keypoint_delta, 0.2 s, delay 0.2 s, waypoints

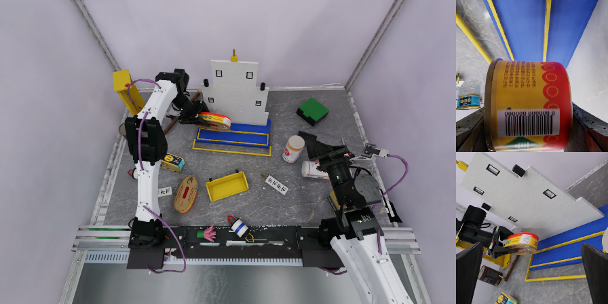R 252 589 353, -15 -11 98, 59 79 18, 83. L -114 738 567, 41 91 -2, 17 -5 98, 43. Camera 857, -3 87 49, 100 3 0

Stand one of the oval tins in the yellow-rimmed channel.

R500499500498494498503501500 L492525512512493429529483515
